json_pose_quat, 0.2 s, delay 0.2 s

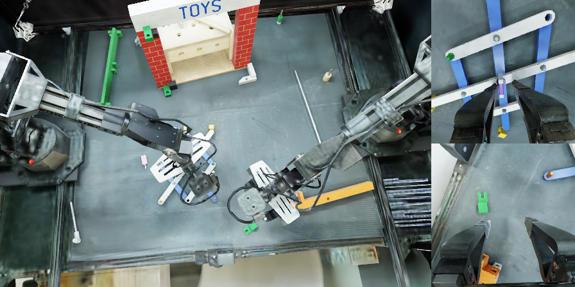R -206 -80 53, -22 43 -88, 90 44 -1, 46. L -78 91 32, 0 -1 -100, -54 84 0, 17. Camera -290 14 818, 32 -2 -95, -8 -100 -1
{"right": {"position": [-0.206, -0.080, 0.053], "rotation": [0.212, -0.515, -0.820, -0.128], "gripper": 0.046}, "left": {"position": [-0.078, 0.091, 0.032], "rotation": [0.000, 0.283, -0.959, 0.003], "gripper": 0.017}}

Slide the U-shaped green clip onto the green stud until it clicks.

{"right": {"position": [-0.237, -0.081, 0.049], "rotation": [0.180, -0.499, -0.841, -0.105], "gripper": 0.045}, "left": {"rotation": [0.000, 0.283, -0.959, 0.002], "gripper": 0.018}}
